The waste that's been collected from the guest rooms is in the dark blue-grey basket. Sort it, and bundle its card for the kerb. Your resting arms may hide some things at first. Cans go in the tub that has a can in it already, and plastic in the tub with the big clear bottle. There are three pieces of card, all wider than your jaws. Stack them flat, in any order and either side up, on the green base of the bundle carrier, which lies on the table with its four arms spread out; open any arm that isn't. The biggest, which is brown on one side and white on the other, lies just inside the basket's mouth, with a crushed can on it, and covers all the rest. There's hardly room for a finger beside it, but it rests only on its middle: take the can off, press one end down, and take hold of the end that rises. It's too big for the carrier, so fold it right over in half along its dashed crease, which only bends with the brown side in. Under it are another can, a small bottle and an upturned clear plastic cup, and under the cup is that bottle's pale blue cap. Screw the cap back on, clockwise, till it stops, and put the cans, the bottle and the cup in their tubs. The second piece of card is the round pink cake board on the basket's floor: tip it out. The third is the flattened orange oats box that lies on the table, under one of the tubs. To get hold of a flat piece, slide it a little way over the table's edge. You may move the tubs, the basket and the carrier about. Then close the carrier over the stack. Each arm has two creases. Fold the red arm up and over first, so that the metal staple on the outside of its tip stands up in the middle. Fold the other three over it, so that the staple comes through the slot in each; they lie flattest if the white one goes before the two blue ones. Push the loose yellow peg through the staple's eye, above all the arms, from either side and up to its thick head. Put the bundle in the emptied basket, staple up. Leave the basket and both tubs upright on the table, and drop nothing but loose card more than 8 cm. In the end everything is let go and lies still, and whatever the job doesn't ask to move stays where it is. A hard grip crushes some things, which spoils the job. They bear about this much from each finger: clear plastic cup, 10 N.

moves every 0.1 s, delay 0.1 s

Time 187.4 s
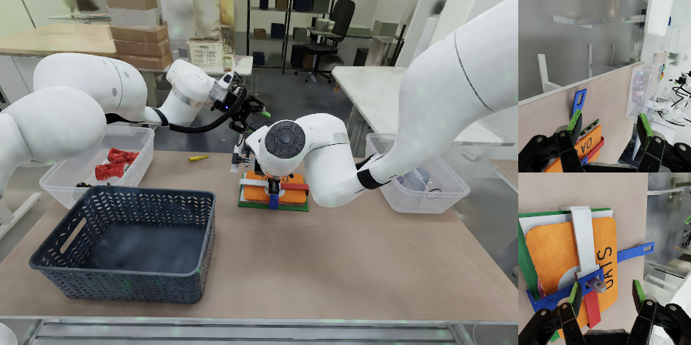C538 R518623407503575567504433574070e592512303 L513611461586551504551414502070e416558348

R506482482499502500500 L502515500
R509484481497502500500 L504516500
R509478479 L505521500
R517482480497503501500 L512522501
R524491483494505501500 L518519500
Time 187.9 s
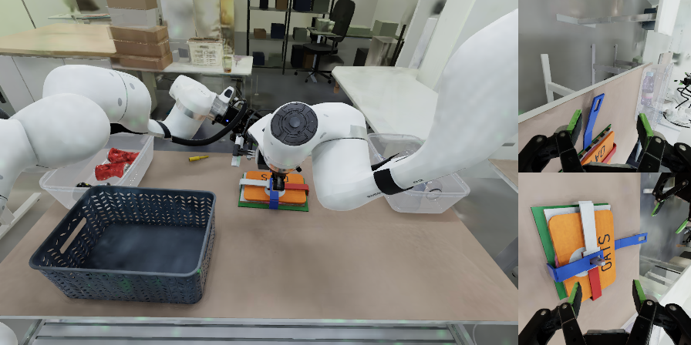C538 R521612397504576565506435575070e597507289 L514622460586551504551414502070e416562349

R530490484493505501500 L521520501
R530489483494504502500 L518519502
R531492483493505502500 L508508503
R530492484493505502500 L502501502
R529491484493505502500 L499499501
